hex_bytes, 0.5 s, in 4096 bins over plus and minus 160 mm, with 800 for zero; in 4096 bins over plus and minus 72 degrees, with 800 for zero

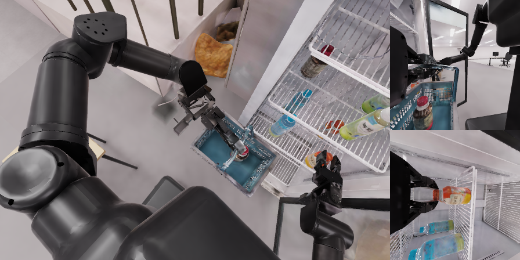R 549 809 159, 49 44 75, -84 0 55, 36. L 145 636 147, 66 18 -73, -12 98 14, 15. Camera 937, 0 95 32, 100 0 0

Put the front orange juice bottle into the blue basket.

6DB81764D7E67DD7F7FFF800800800800800800FFF
